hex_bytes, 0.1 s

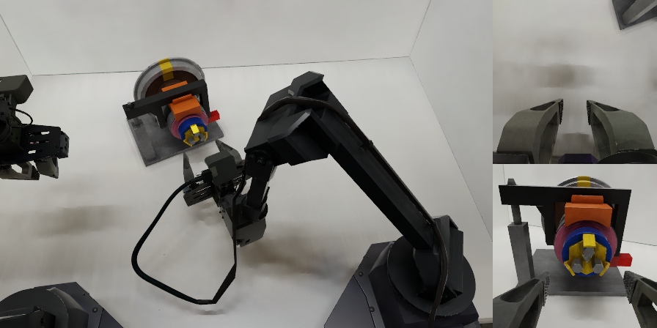R -98 603 442, -45 1 89, 89 0 45, 67. L -353 509 329, -3 99 15, 99 1 13, 27. Camera 715, -1 83 56, 100 1 0

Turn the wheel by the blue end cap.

7F68028407FC80D808000800800800800800800967
